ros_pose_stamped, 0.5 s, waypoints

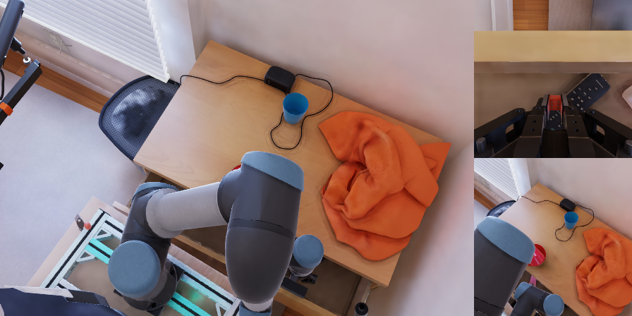R 218 -335 -116, -7 0 -100, -1 100 0, 14. Camera -46 -288 1323, 34 18 -93, 47 -89 0
pose: {position: {x: 0.2177, y: -0.3348, z: -0.1160}, orientation: {x: 0.006, y: -0.999, z: -0.002, w: 0.036}}
gripper: {position: 0.0141}

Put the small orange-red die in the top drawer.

pose: {position: {x: 0.2096, y: -0.3480, z: -0.1439}, orientation: {x: 0.006, y: -0.998, z: -0.003, w: 0.070}}
gripper: {position: 0.0001}
